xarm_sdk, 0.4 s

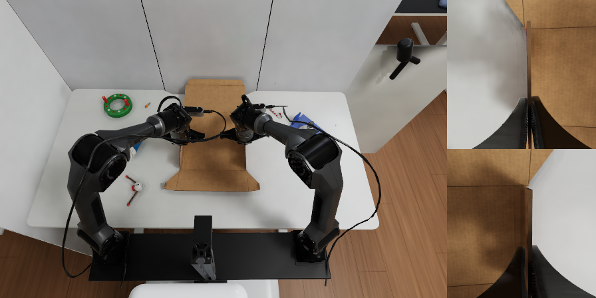R 343 -118 91, 17 -10 -98, -2 -99 10, 2. L 337 112 99, 20 9 -98, -2 -100 -9, 3. Camera -143 -25 933, 48 -2 -88, -1 -100 1
right.set_servo_cartesian([342.7, -117.9, 90.7, 174.1, -9.8, -0.3])
right.set_gripper_position(20)
left.set_servo_cartesian([336.9, 111.5, 98.9, -174.4, -11.5, -2.0])
left.set_gripper_position(22)

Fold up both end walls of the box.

right.set_servo_cartesian([339.3, -116.0, 88.7, 172.4, -9.3, 0.6])
right.set_gripper_position(257)
left.set_servo_cartesian([332.4, 112.6, 92.2, -172.4, -10.2, -0.9])
left.set_gripper_position(259)
